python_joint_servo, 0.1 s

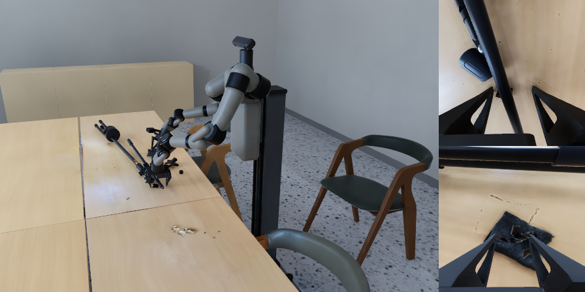R joints 33 53 36 -100 19 30 -47, 377 -526 31, 56 14 -82, 26 -97 1, 62. L joints -30 8 -67 -80 -21 48 -52, 439 -83 14, -3 -22 -98, -100 9 1, 73. Torso joints 690. Base. Camera 705 1616 832, -30 -89 -34, -95 32 0
right.servo_j([0.579, 0.920, 0.634, -1.739, 0.333, 0.516, -0.814])
right.gripper.move(0.062)
left.servo_j([-0.520, 0.132, -1.169, -1.388, -0.365, 0.846, -0.912])
left.gripper.move(0.073)
torso.move(0.690)
base.move(0.000, 0.000, 0.000)

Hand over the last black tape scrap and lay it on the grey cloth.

right.servo_j([0.578, 0.920, 0.633, -1.737, 0.333, 0.515, -0.814])
right.gripper.move(0.075)
left.servo_j([-0.518, 0.131, -1.169, -1.387, -0.366, 0.846, -0.911])
left.gripper.move(0.074)
